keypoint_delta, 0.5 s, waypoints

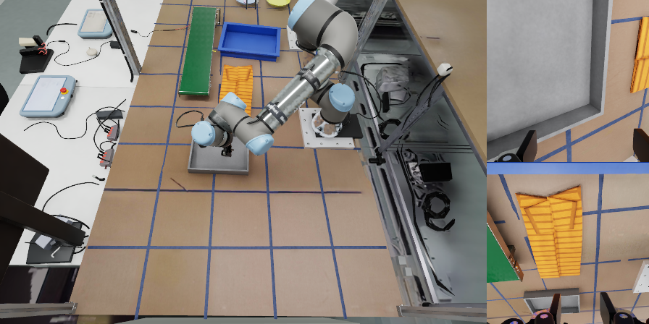R 68 697 1288, 0 79 -62, 100 -5 -5, 40. L -12 895 617, 26 82 50, 2 -53 85, 88. Camera 1027, 4 87 49, 100 -4 0

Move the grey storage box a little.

R500500500504500500495500501 L475545674436599395435486363
